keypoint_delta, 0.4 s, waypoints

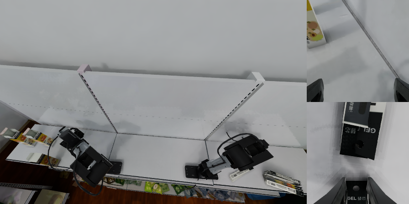R 582 869 202, 20 98 4, 23 0 -97, 24. L -578 774 310, -74 49 46, 52 -2 86, 77. Camera 882, 0 78 62, 100 0 0

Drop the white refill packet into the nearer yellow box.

R498484497512498502509499510 L500500500502500504498500496
